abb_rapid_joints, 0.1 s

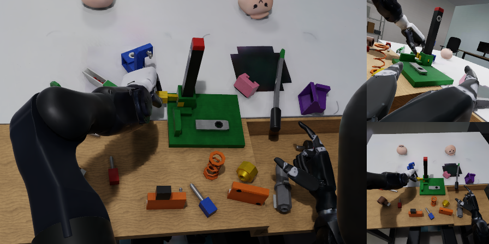R joints -2 -2 -4 9 8 -20 10, 429 -175 82, 54 82 19, 77 -57 26, 87, tips -2 76 172, -6 180 180, -16 93 120, -33 96 122, -55 97 120. L joints -83 28 -120 24 -67 12 28, 587 92 44, 1 -47 -88, 100 1 1, 18, tips 0 113 157, 0 156 167, 8 104 106, 27 105 107, 46 109 110. Camera 3 195 849, 53 -16 -83, -9 -99 13
T_ROB_R: MoveAbsJ [-2.0,-2.2,-4.5,9.0,8.1,-20.1,9.6], vmax, fine, tool0;
T_ROB_R: g_MoveTo 87.0;
T_ROB_R: Set_thumb [-2.5,75.9,172.2];
T_ROB_R: Set_index [-6.2,179.6,180.4];
T_ROB_R: Set_middle [-15.5,93.1,120.0];
T_ROB_R: Set_ring [-33.3,95.6,122.2];
T_ROB_R: Set_little [-54.8,96.7,119.6];
T_ROB_L: MoveAbsJ [-83.1,28.2,-119.8,24.5,-67.5,12.3,27.6], vmax, fine, tool0;
T_ROB_L: g_MoveTo 18.1;
T_ROB_L: Set_thumb [-0.3,113.1,157.4];
T_ROB_L: Set_index [-0.1,155.8,167.3];
T_ROB_L: Set_middle [8.4,103.7,106.2];
T_ROB_L: Set_ring [27.1,104.8,106.9];
T_ROB_L: Set_little [45.7,109.1,109.5];

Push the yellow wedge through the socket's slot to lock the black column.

T_ROB_R: Set_thumb [-2.5,75.8,172.2];
T_ROB_L: MoveAbsJ [-83.4,26.8,-119.7,24.6,-67.8,11.7,27.6], vmax, fine, tool0;
T_ROB_L: g_MoveTo 0.0;
T_ROB_L: Set_thumb [-0.4,112.9,157.4];
T_ROB_L: Set_index [-0.1,155.5,167.2];
